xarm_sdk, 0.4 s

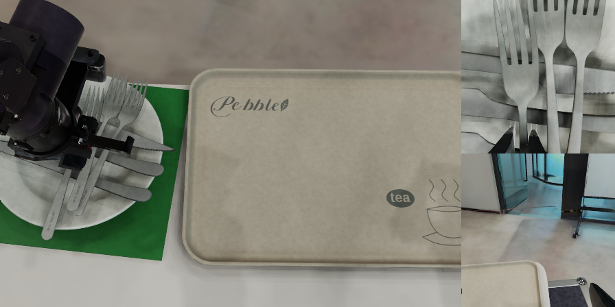R 247 -319 228, 99 -8 -8, -9 -100 -4, 88. L 386 164 56, 20 -5 -98, -23 -97 0, 11. Camera 73 -23 678, 45 0 -89, 1 -100 0
right.set_servo_cartesian([247.0, -319.2, 228.2, -154.0, -85.1, -31.0])
right.set_gripper_position(850)
left.set_servo_cartesian([385.9, 163.7, 55.7, 179.7, -12.2, -13.4])
left.set_gripper_position(107)

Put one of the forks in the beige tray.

right.set_servo_cartesian([247.0, -319.2, 228.3, -154.0, -85.1, -31.0])
left.set_servo_cartesian([386.6, 163.5, 55.6, 179.7, -12.1, -13.4])
left.set_gripper_position(0)
